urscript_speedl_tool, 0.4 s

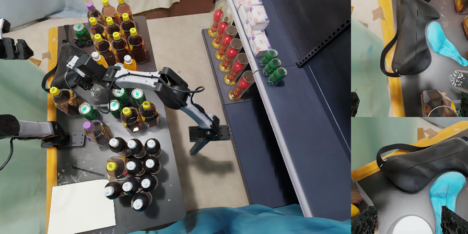R -410 730 442, -79 50 35, 40 0 92, 61. L -572 583 445, -3 88 48, 100 1 5, 94. Camera 896, 3 95 32, 100 -4 0

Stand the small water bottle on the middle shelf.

speedl(in_tool([-0.020, -0.001, -0.005, 0.01, -0.05, -0.02]), a=5) # right
rq_move(92) # right
speedl(in_tool([0.000, 0.000, 0.000, 0.00, 0.00, 0.00]), a=5) # left
rq_move(0) # left
